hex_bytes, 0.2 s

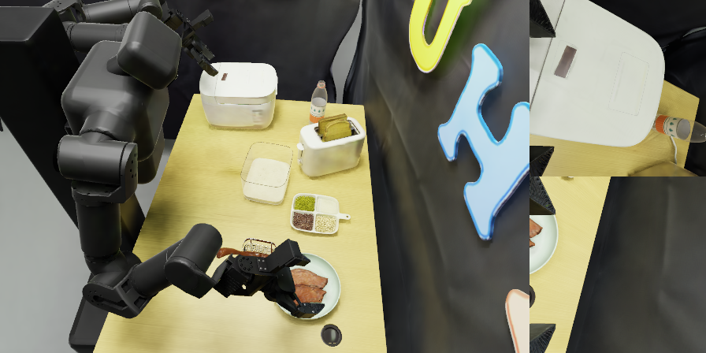R 137 849 377, 79 58 19, 22 2 -98, 108. L -178 805 1229, 57 81 13, 23 0 -97, 108. Camera 1071, 0 76 65, 100 0 0

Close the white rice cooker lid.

done
